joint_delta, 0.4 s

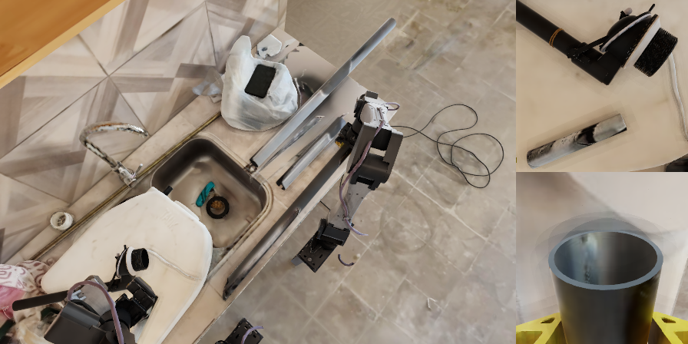R joints -65 115 78 -58 -1 24, 147 -538 32, -2 10 -99, -100 -2 1, 40. L joints 12 76 98 -85 6 12, 270 267 323, 47 -1 -88, -3 -100 -1, 94. Camera 69 30 1071, 23 -25 -94, -74 -67 0

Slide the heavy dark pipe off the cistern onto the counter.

R492497501529513485460
